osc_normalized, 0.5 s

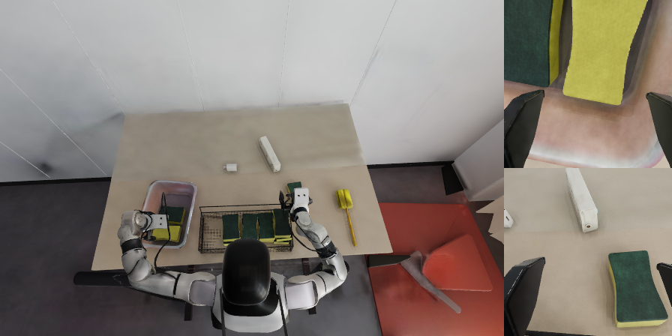R 369 -142 155, 89 18 -42, 16 -98 -9, 79. L 231 383 93, 14 -11 -98, -99 -7 -13, 70. Camera -82 -21 1110, 50 3 -86, 3 -100 -2

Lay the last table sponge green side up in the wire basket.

[0.285, -0.130, -0.183, -0.068, 0.159, 0.016, -1.00, 0.000, 0.000, 0.000, 0.000, 0.000, 0.000, -0.72]
